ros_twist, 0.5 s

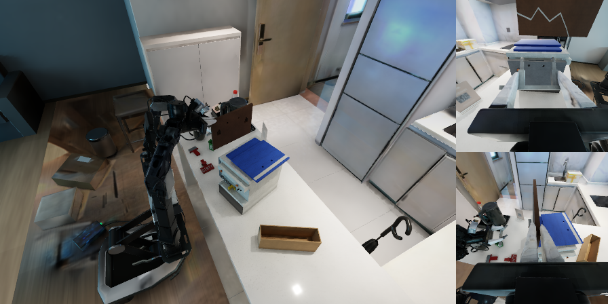R 311 -101 503, 95 22 -24, 23 -97 -1, 10. L 393 110 283, 40 -92 5, -92 -40 0, 76. Camera 87 -825 1055, 27 66 -70, 93 -38 0

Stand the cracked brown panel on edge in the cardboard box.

right_twist: {linear: {x: 0.037, y: -0.116, z: -0.004}, angular: {x: 0.00, y: 0.01, z: -0.21}}
right_gripper: {position: 0.000}
left_twist: {linear: {x: 0.000, y: 0.000, z: 0.000}, angular: {x: 0.00, y: 0.00, z: 0.00}}
left_gripper: {position: 0.035}
